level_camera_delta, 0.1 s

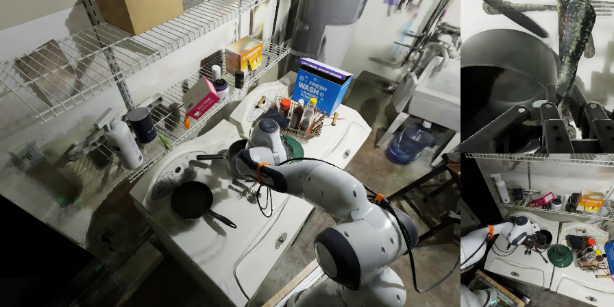R 78 889 638, -15 97 20, -75 2 -66, 14. Camera 1056, 0 78 62, 100 0 0

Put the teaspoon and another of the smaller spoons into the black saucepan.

R495503558494486495486
